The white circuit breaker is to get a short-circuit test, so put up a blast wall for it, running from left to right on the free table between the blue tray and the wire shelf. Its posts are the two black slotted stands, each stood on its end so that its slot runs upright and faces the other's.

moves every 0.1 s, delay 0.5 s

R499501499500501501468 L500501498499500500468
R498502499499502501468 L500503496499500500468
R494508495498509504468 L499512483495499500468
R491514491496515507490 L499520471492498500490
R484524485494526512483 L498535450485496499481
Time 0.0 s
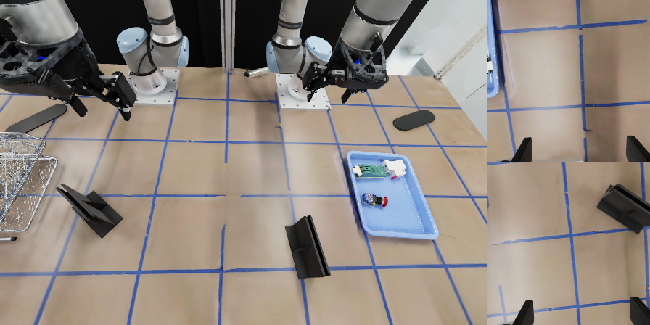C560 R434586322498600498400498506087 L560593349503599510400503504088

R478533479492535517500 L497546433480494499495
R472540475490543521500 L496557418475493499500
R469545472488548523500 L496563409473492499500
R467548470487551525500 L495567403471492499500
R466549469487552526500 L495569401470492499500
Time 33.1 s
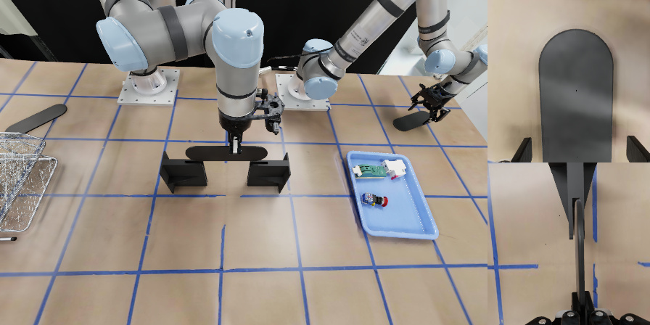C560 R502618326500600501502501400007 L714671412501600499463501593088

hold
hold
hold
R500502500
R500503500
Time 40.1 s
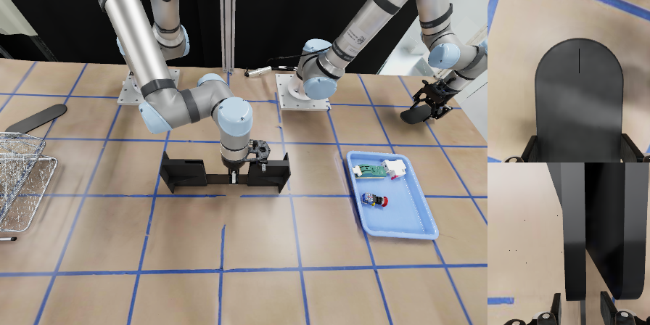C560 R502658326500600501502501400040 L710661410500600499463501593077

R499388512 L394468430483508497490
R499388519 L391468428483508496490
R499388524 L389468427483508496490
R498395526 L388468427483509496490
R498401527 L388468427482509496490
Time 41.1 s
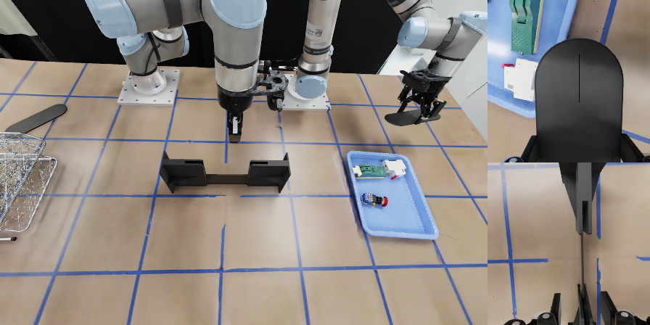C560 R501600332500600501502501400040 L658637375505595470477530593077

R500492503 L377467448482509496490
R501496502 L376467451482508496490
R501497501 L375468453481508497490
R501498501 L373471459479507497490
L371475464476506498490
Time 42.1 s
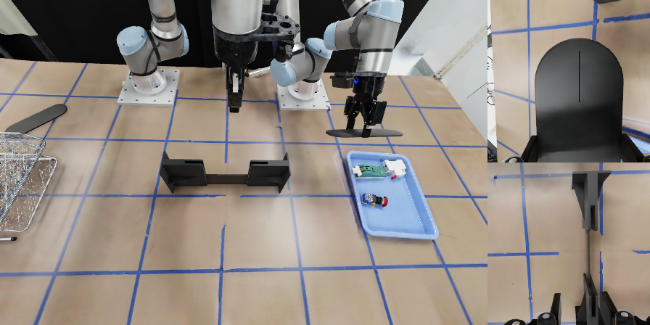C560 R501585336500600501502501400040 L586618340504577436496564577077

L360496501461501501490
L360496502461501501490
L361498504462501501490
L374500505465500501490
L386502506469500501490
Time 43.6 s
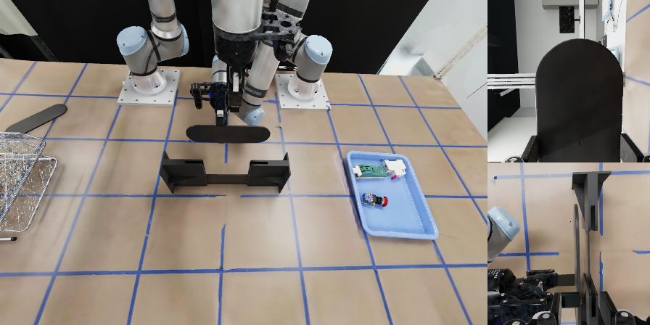C560 R501584336500600501502501400040 L490613333502500400500600500077

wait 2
R500503500
R500505500
R500519500
R501531500
R501547500499499500500
R502559501
R502560501
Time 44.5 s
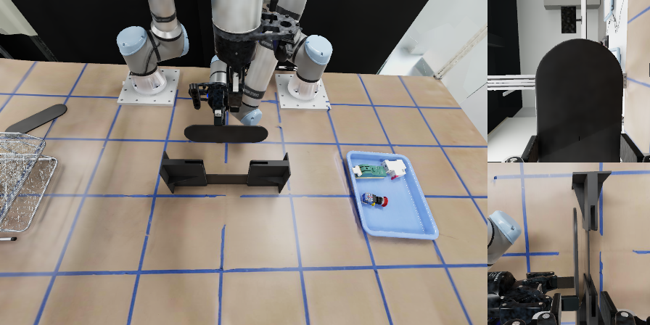C560 R501585336500600501502501400040 L489613334502499400500600499077

R502557502
R502542502
R501529502
R501518501
R501510501
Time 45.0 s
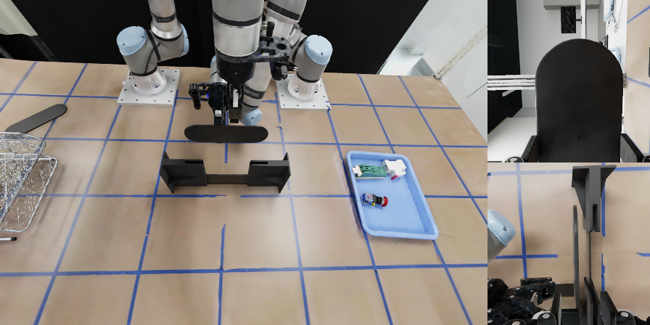C560 R501597336500600501502501400040 L489613334502500400500600500077

R501505501500500500460
R501503501500500500460
R501502501500500500460
hold
R501500500500500500476
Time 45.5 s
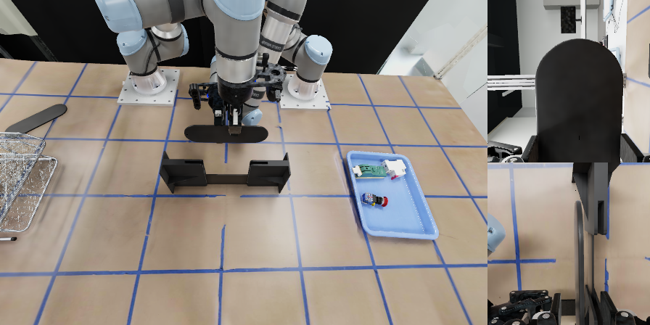C560 R501608336500600500502500400040 L489613334502500400500600500077

R500500500500500500491
R500500500500500500493
R500500500500500500493
R500500500500500500493 L500500500499500500514
L500500500499500500511
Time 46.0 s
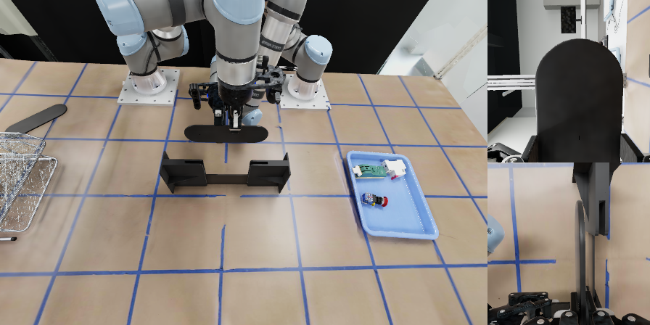C560 R501608337500600500502500400007 L489613334502500400500600500077

L500499500499500500511
L500500500500500500511
L500500502500500500510
L499502505
L499502516
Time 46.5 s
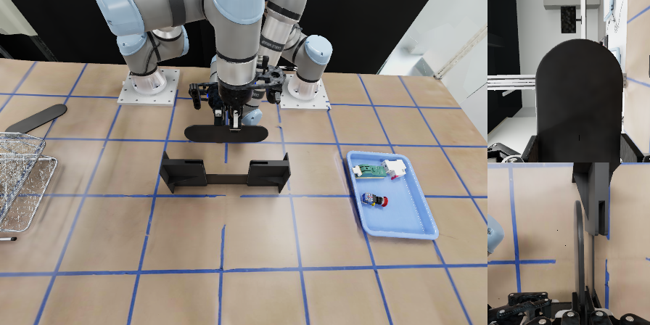C560 R501608337500600500502500400007 L489613334502500400500600500077

L499502526
L503502534502500500500
L506501538503500500500
R500502496 L524502532509500500500
R500506493 L541503524515500501500
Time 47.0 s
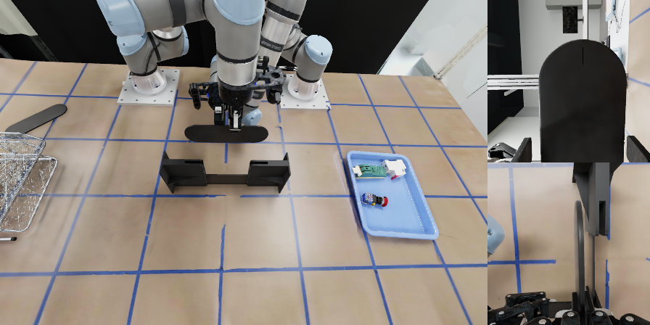C560 R501609337500600500502500400007 L489613334502499400500600499088

R500513485 L568505514526500501500
R500519477 L591507506534499501500
R501523473 L611510503541499501500
R501526470 L624514503546499501500
R501522474500501500493 L632517505549499502500
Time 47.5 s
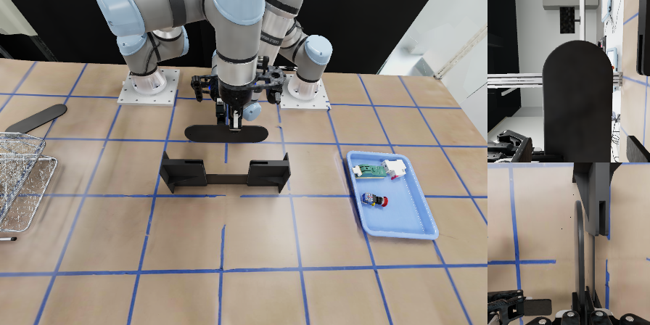C560 R501609337500600500502500400007 L492613344502503400500600503088

R501518479 L635518508551499503500
R500512486 L637519509551499503500
R500507491 L640518510552499504500
R500504495 L645520510549498504500
R500502497 L649521510547498505500
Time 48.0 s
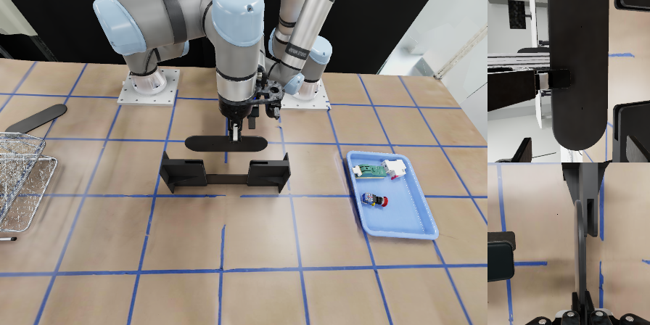C560 R501615330500600500502500400007 L522613342503539408501592539088

R500501498 L652525510541497505500
R501501498 L651528511536497506500
L645531510529497505500
L638534508525497505500
L634536506522497504500
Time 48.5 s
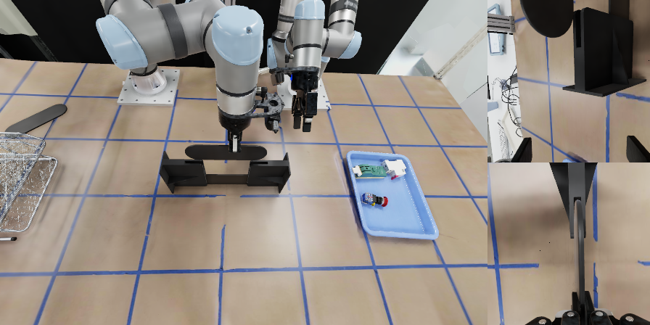C560 R501618327500600500501501400007 L558619342504576435500565576088

L632538505521497503500
L631538504521497503488
L631539504521497502488
L628539504520497502488
L625538504520498502490
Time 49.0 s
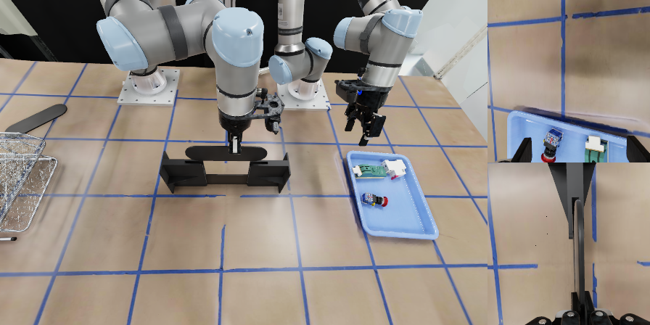C560 R502618326500600500501500400007 L603628343503594465496535593088

L608536504517498502500
L593534503515498502500
L566536503511499501500
L544540503508499501500
L525542502505499501500
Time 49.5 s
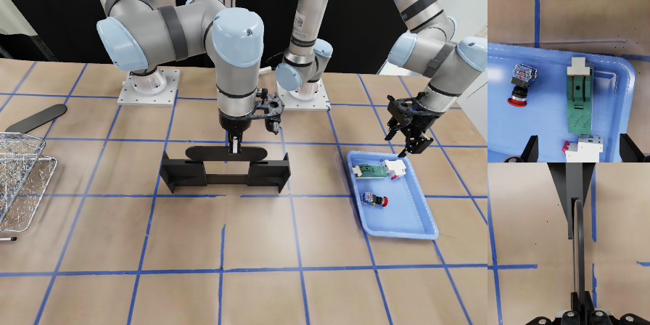C560 R502618326500600500501500400007 L642638343502599485492515599076

L514543502
L506535502
L502527502
L499518502
L499511502
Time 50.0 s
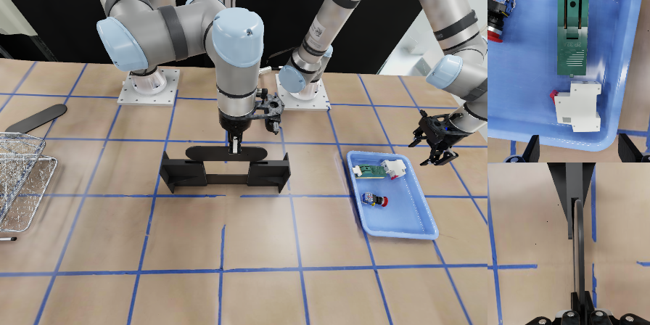C560 R502618326500600500501500400007 L665649343501600498491502600076

L498507502
L498504502
L498503502
L499501502
hold
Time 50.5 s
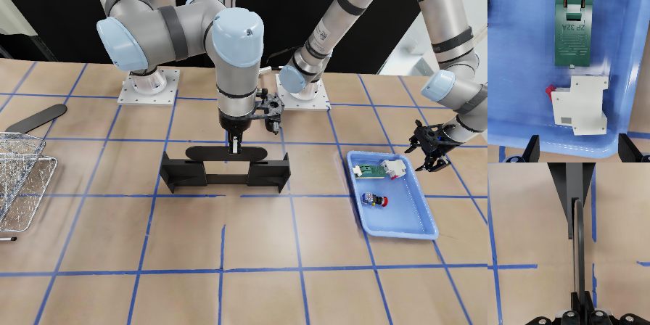C560 R502618326500600500501500400007 L667657343501600499491502600076

hold
hold
hold
hold
hold
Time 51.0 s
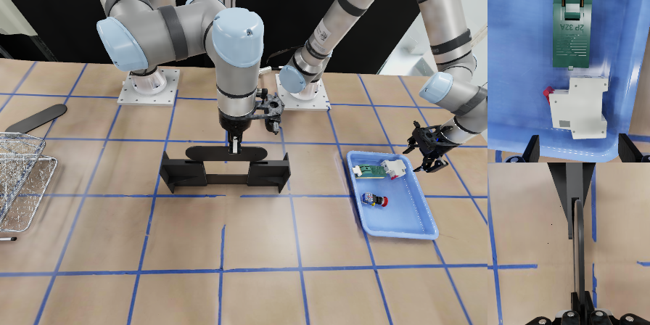C560 R502618326500600500501500400007 L667659343500600499491501600076

R499501500
R499502500
R499504499
R500506499
R500508498
R500510499
R500512499
R500514499
R500514499
R500513499
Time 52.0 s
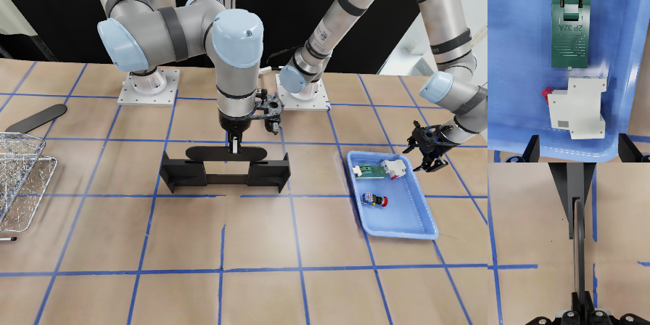C560 R502619326500600500501500400007 L667658344500600499490501600076

R500510499
R500508499
R499506499
R499504499
R499503499
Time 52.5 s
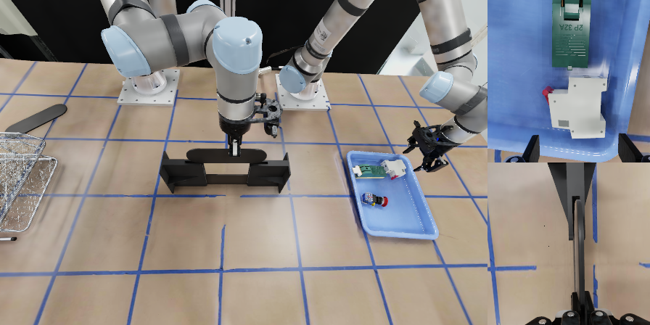C560 R502622326500600500501500400007 L667658344500600499490501600076

R500502499
R500502499
hold
hold
hold
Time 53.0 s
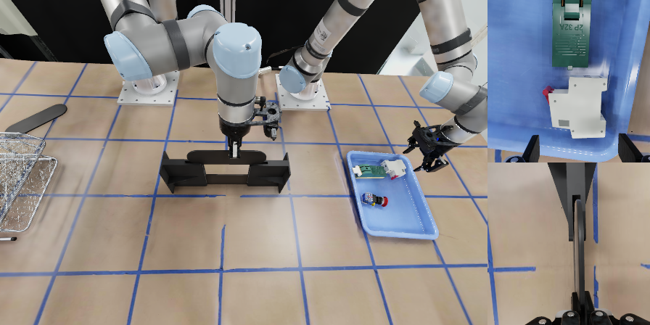C560 R502623326500600500501500400007 L667658344500600499490501600076

hold
hold
hold
L499502500
L498504500
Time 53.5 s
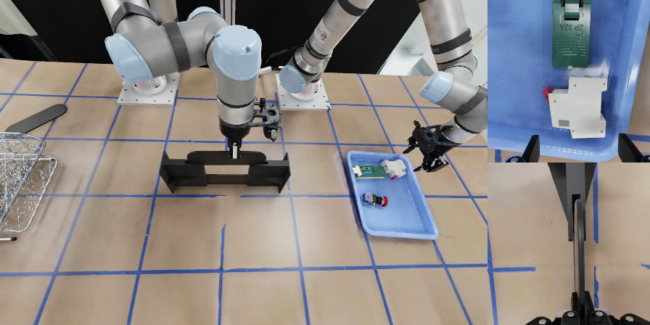C560 R502624326500600500501500400007 L667658343500600499490501600076

L494511499
L490518499
R500501500 L487524498
R500503500 L485528498
R500512500 L487527498
R500520500 L490525499
R499533501 L493522500
R499541501 L496520500
R499543501 L497518500
R499542501 L498517500
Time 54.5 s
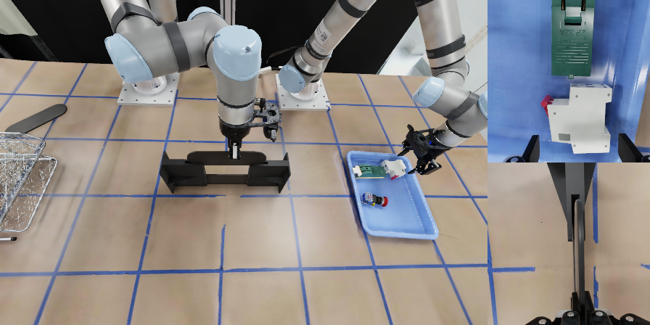C560 R502624326500600500501500400007 L664664343500600499491501600076

R499534501 L499513500
R499526501 L499510500
R499518501 L499507500
R500513500 L499504500
R500509500 L499502501500501500460
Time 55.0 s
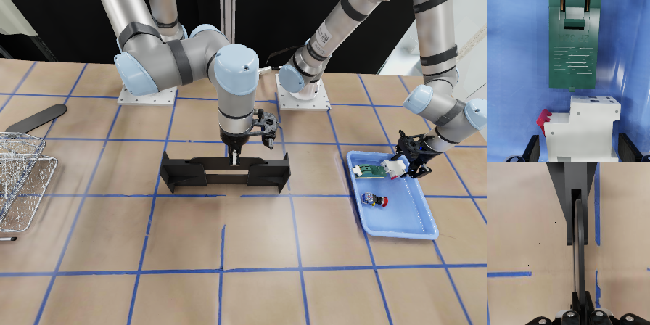C560 R502634326500600500501500400007 L662670343500600499491501600076

R500506500 L499501501500501500460
R499504501 L499501501500501500460
R499503501
R499502501 L500500500500500500460
L500500500500500500460
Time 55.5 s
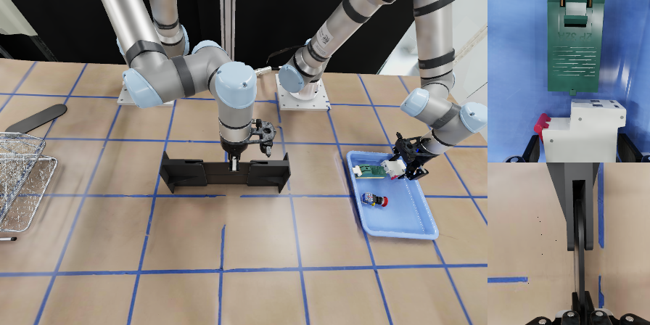C560 R502640326500600500501500400007 L662673343500600499491501600076

L500500500500500500460
hold
hold
hold
R500500500500499500534
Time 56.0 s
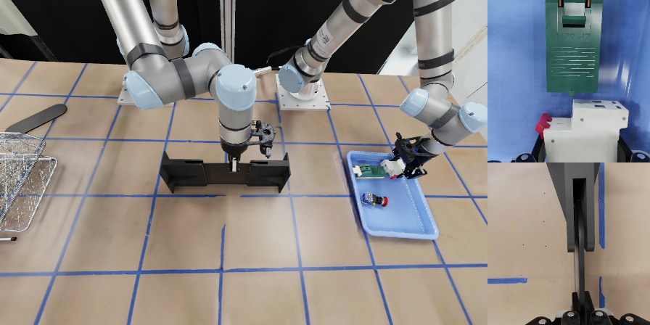C560 R502641326500600500501500400007 L662673343501600499491501600064

R500499500500499500534
R500499500500499500534 L500497500
R500499500500500500534 L500494500
R500496500500500500520 L500477501
R501492500500500500505 L500461501
R501476499 L500440499
R501460499 L500425499
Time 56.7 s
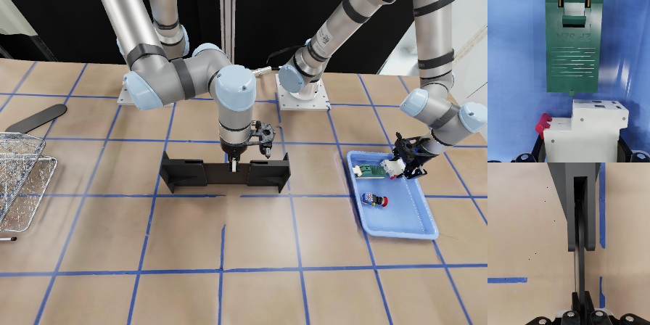C560 R501641326500600500502500400020 L662673343501600499491501600064

R498446501 L491424495500497500490
R495438502 L482427491500494500490
R480446509500498499500 L460440483500488500490
R466456514500496499500 L442452475500483500490
R441471525500494499540 L423462466500478500490
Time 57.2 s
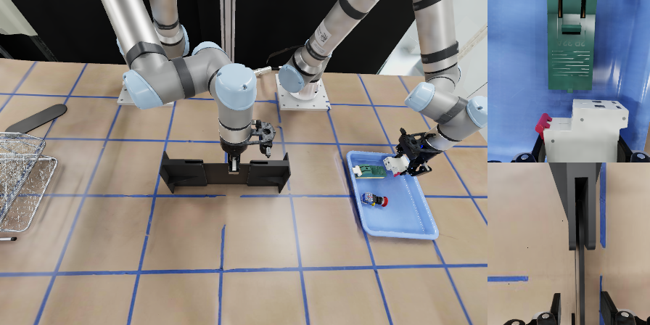C560 R501638326499600501502501400040 L662663343500600499492501600064

R420483534500492500540 L409468460500474499490
R402491542500490500540 L399472456500472499490
R390495547500488500540 L393473454499470499490
R382497551500487500532 L390474454499469500490
R379499553499487500517 L389474453499469500490
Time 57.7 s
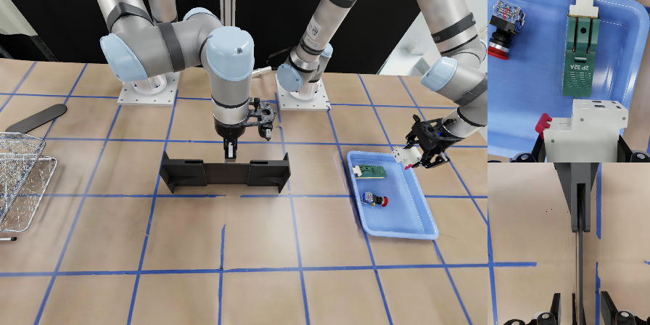C560 R496623328500600501504501400040 L651645338500600499481501598064

R377499554499487500507 L388474453500469500490
R377500555499487500507 L388474452500469500490
R377500555500487500500 L387475453500469500490
R377501555500487500500 L387476453500468500490
R377501555500487500500 L387478455500468500490
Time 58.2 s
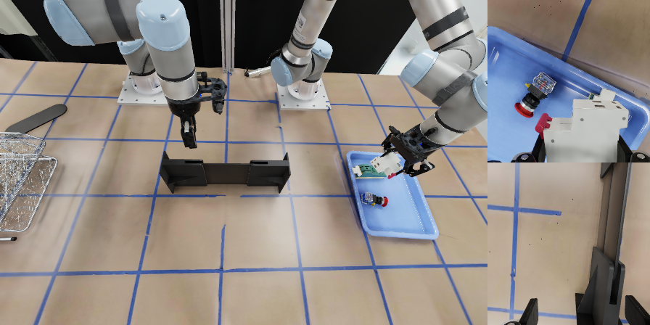C560 R464620341500600501516501401081 L620638325501600499453501588064

R377501555500487500500 L387481457500468500490
R378500555500487500500 L387491464500469500490
R378500556500487500500 L386500471500469500490
R378502555500487500500 L386514482500469500490
R378503553500487500500 L385525491500469500490
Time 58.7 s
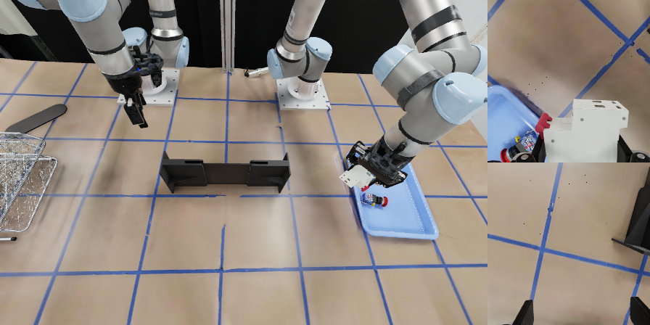C560 R426620357500600501529501404088 L587630310501600499427501568064

R378511548500487500500 L385534498500468500490
R378517543500486500500 L385539501500468500490
R378529535500486500500 L388541504500469500490
R377538529500486500500 L392542505499471500490
R377546523500487500500 L404545507499475500490
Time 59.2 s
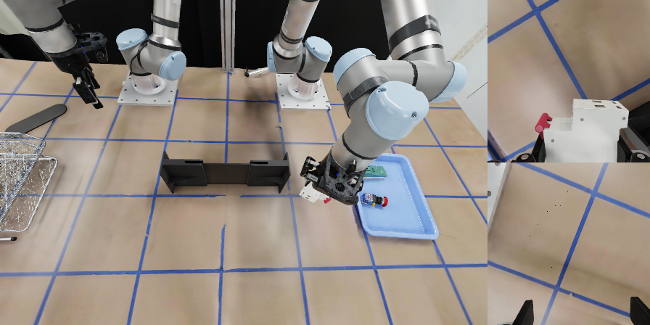C560 R388620373500600500542501409088 L552630301501600500409501541064

R376551520500487500500 L416548508499479500490
R376554518500487500500 L434554511500485500490
R376555516500487500500 L449560513500490500490
R380554515500487500500 L461562515500494500490
R386553514500488500500 L470563517500497500490
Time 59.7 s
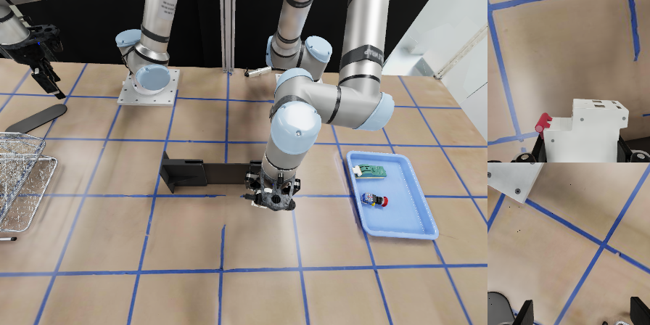C560 R351627384500600501555501416088 L519643302501600500401501511064

R404552512500490500500 L478554514
R421551510500492500500 L484545511
R446554507500494500500 L490533508
R465557504500496500500 L494523505
R480556502 L497515503
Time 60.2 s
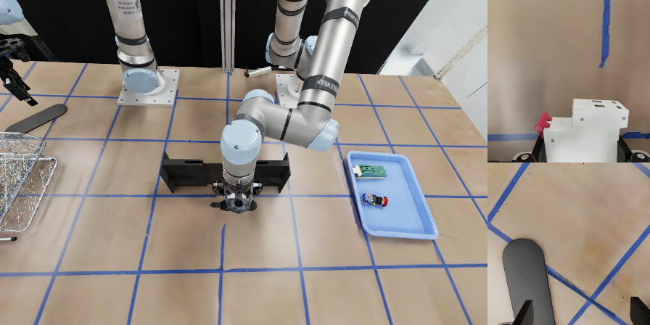C560 R314643389500600500566500425088 L502660306501600500400501498064

R490554501 L498510501
R496544501 L499506500
R499533501 L499503500
R500521501
R500512501
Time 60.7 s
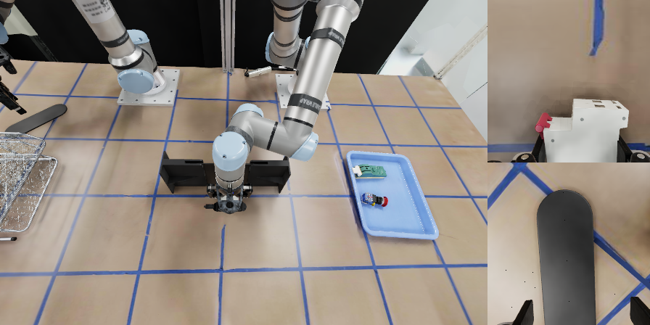C560 R295659391500600500571500430088 L498671308501600500400501498064

R500506500
R500503500
hold
hold
hold
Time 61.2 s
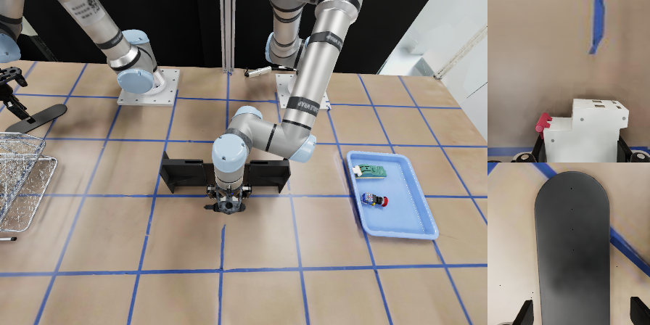C560 R294670391500600500572500430088 L498672308501600500400501498064

hold
hold
R499501500 L500500500500500500524
R499504500 L500499500500500500524
R497509501500498500500 L500499500500500500524
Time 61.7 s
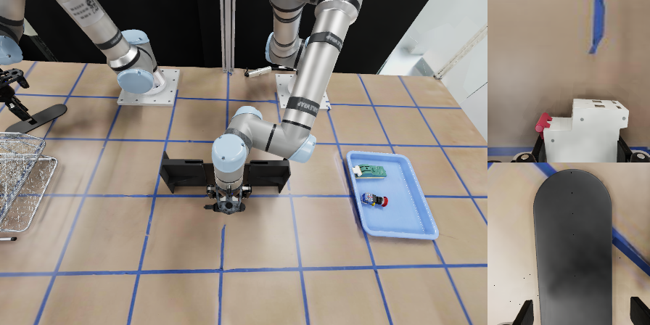C560 R294671391500600500572500430088 L498673309501600500400501497064

R495514501 L500499500500500500524
R496516502 L500496499500500500521
R497517502500498500500 L500493498500500500505
R498515501 L500477494
R499513501 L500461491
R499510501 L502444488
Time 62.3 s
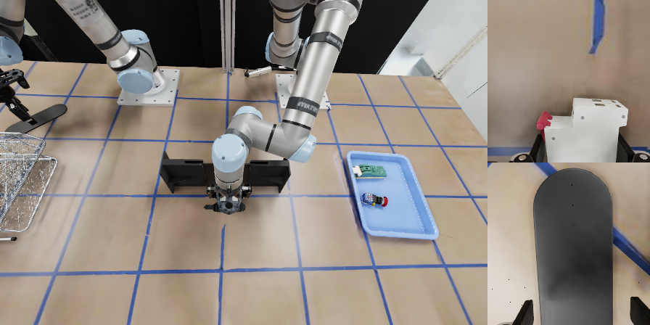C560 R294672391500600500572500430088 L498673309501600500400501497083

R499506500 L504432485
R500504500 L517432487
R500502500 L529434488
L553439492
L573442495
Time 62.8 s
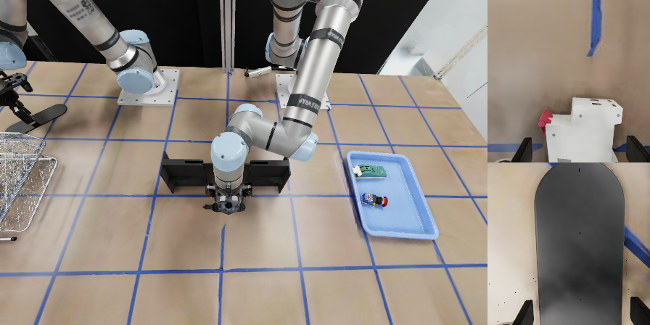C560 R293676391500600500573500432088 L497667307501600500400501497088

L593443497
L607444500
L615443500
L619442501
L616444501
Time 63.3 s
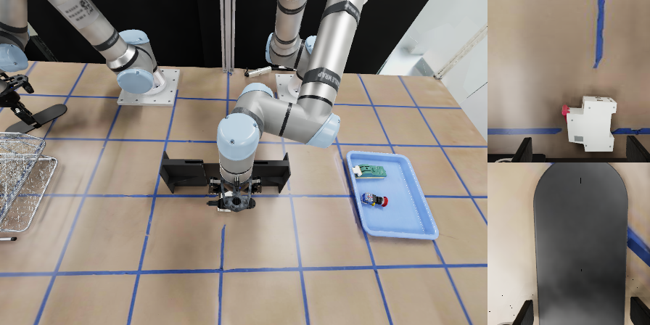C560 R293677391500600500573500432088 L506647303501600500400501497088

L611446502
L593455502
L575464502
L551474501
L533483501
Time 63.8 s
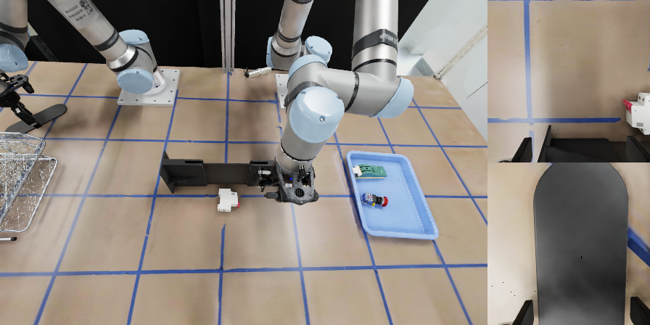C560 R293677391500600500573500432088 L539630302501600500400501497088

L518490500
L510494500
L505497500
L502498500
hold
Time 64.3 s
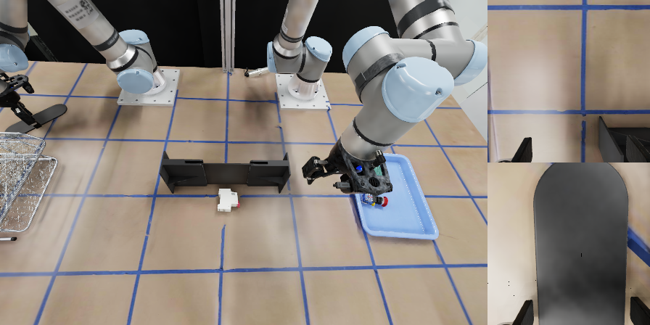C560 R293677391500600500573500432088 L563619303501600500400501497088

hold
hold
R500500500500500500460
R500500501500500500460
R500500501500500500460
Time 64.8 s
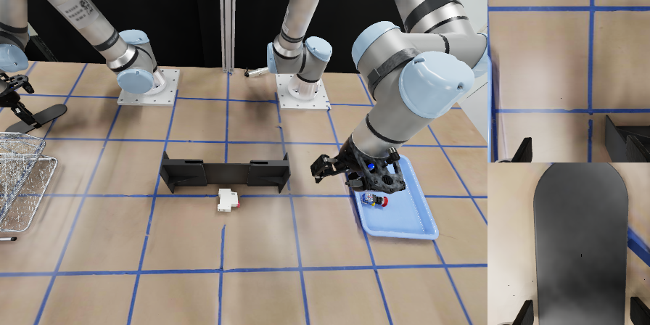C560 R293677391500600500573500432088 L565618303501600500400501497088

hold
R501498501500500500460
R501498501500500500460
R501498501500500500460
hold
hold
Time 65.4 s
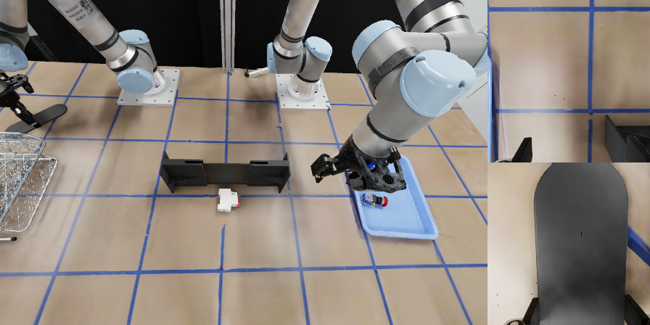C560 R293677391500600500573500432077 L565617303501600500400501497088

hold
hold
hold
hold
hold
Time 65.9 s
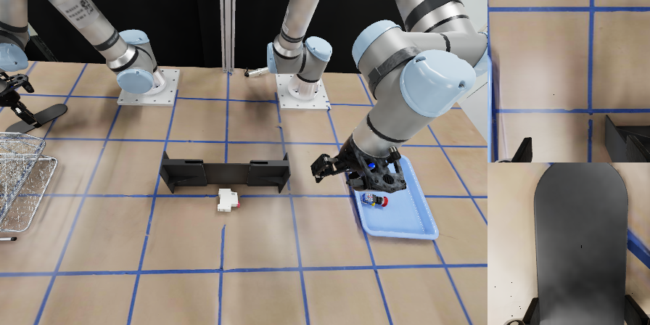C560 R293677392500600500573500432077 L565617303501600500400501497088

R500498500
R500495500
R500485500
R500475500
R504468499
R508463499500502500490
R524461497500506500490
R538459495500510500490
R560454493500516500490
R577449491500520500490
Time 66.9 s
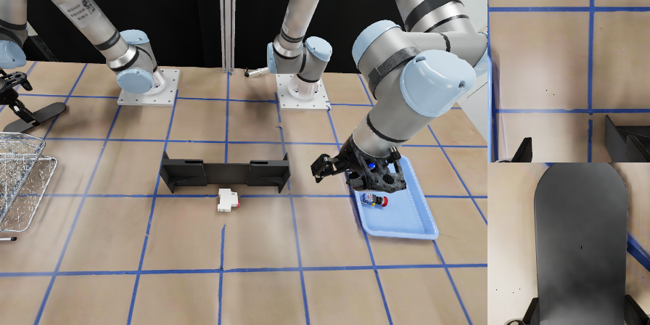C560 R294673392500600500573500432077 L565617303501600500400501497088

R590443490500523500490
R598440489500525500490
R602438489500527500490
R604437490500527500490
R606437490500528500490
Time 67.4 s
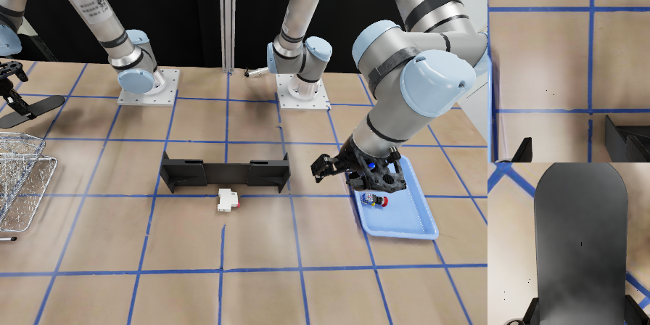C560 R304660391500600500566500425077 L565617303501600500400501497088

R606437490500528500490
R607441488500526500490
R608445485500525500490
R608455479500520500490
R609465473500517500490
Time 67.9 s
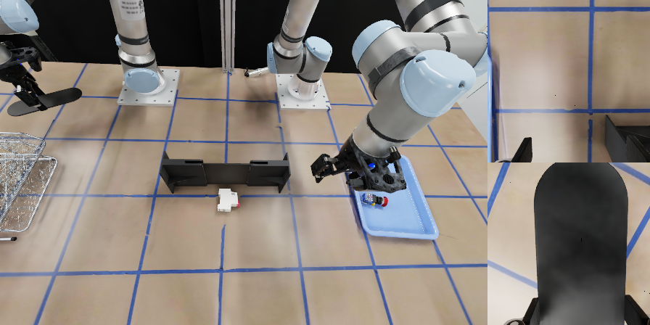C560 R334641387500600501543501410077 L565617303501600500400501497088

R611478466500512500490
R612488461500509500490
R613495457500506500490
R614499454500504500490
R614501452499504500490
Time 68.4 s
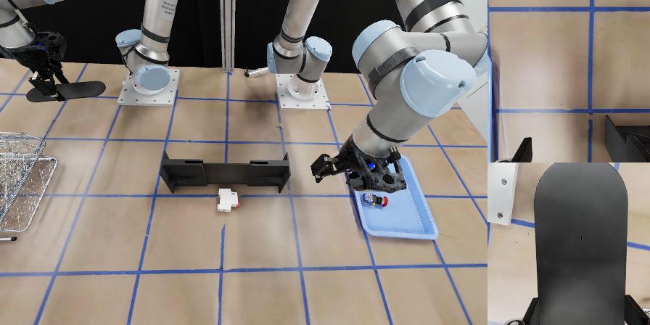C560 R366625382500600501519501402077 L565617303501600500400501497088

R615502451499503500490
R616503451500503500490
R616504451500503500490
R616504451500503500490
R616504451500503501490
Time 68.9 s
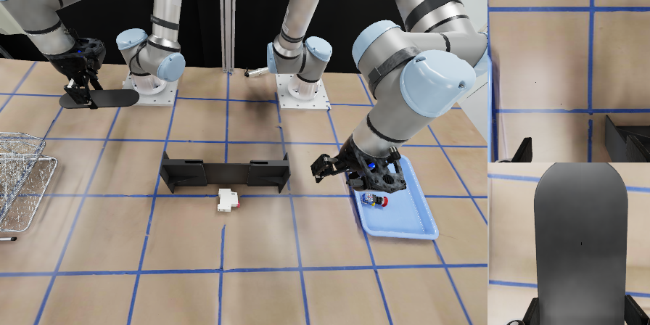C560 R399622369500600501511501401077 L565617303501600500400501497088

R617504451500503501490
R617504451500503500490
R617505451500503500490
R617505450500503500490
R613505452500503500490
